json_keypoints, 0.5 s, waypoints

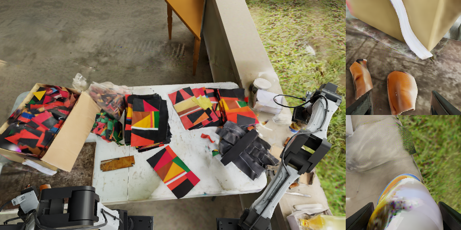R 435 -525 109, 22 -12 -97, -34 -94 4, 60. L 93 564 80, 81 38 -44, 43 -90 1, 55. Camera -122 45 970, 56 1 -83, 2 -100 0
{"right": {"points": [408.2, -509.9, 225.5, 448.3, -487.0, 107.7, 421.0, -562.2, 111.0]}, "left": {"points": [-4.2, 518.6, 133.7, 109.1, 530.5, 80.8, 77.2, 597.8, 79.9]}}

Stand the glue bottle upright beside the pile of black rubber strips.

{"right": {"points": [307.2, -333.1, 287.4, 350.0, -311.8, 171.4, 327.6, -381.7, 173.6]}, "left": {"points": [-4.4, 518.7, 133.5, 109.2, 530.4, 80.8, 77.1, 598.0, 79.9]}}
